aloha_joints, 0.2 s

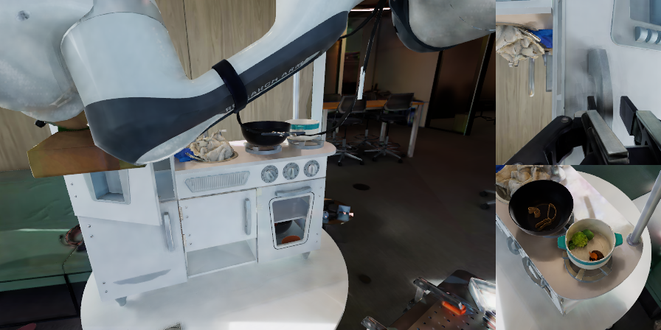R joints 42 26 26 -86 -84 99 106, 540 529 386, 89 -28 -35, 30 95 -1, 30. Camera -5 536 453, 83 -45 -31, -48 -87 -3
[0.731, 0.448, 0.451, -1.502, -1.461, 1.729, 1.847, 0.34]

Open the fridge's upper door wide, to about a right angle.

[0.736, 0.419, 0.462, -1.540, -1.454, 1.725, 1.867, 0.79]
